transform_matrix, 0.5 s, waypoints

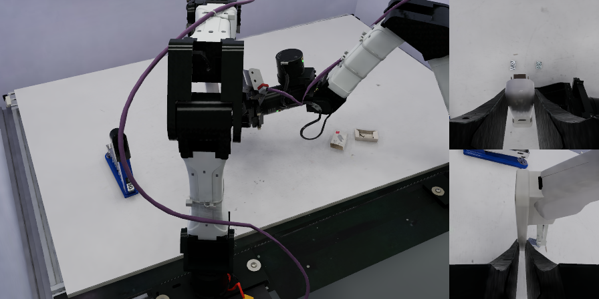R 338 129 81, 24 95 -18, 90 -15 41, 8. L 373 142 201, 70 -14 -70, -19 -98 1, 28. Camera -425 479 755, 67 -31 -67, -42 -91 0
right matrix: -0.358 0.901 0.243 0.338 0.264 -0.152 0.953 0.129 0.896 0.405 -0.183 0.081; gripper: 0.008
left matrix: 0.691 -0.193 0.697 0.373 -0.129 -0.981 -0.144 0.142 0.712 0.010 -0.703 0.201; gripper: 0.028

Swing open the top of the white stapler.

right matrix: -0.865 0.354 0.355 0.336 0.385 0.015 0.923 0.139 0.322 0.935 -0.149 0.107; gripper: 0.000
left matrix: 0.494 -0.221 0.841 0.316 -0.044 -0.972 -0.230 0.168 0.868 0.077 -0.490 0.208; gripper: 0.000
